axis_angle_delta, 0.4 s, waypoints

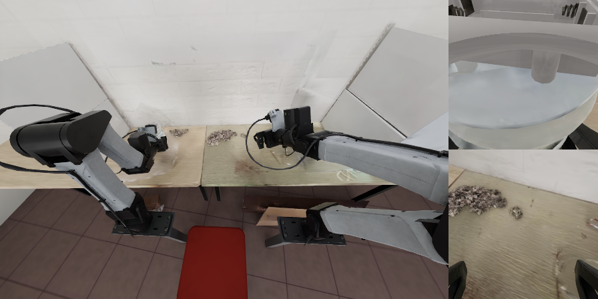R 338 -166 151, 73 33 -60, 41 -91 0, 98. L 383 365 63, 91 18 -37, 19 -98 -1, 66. Camera -87 -13 569, 63 4 -78, 4 -100 -2

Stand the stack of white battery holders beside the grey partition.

right position: 0.0 0.0 0.0; rotation: -0.57 -0.29 0.77 0.1; gripper: 9.8
left position: -3.5 15.6 0.1; rotation: -0.01 0.02 1.00 21.7; gripper: 5.0
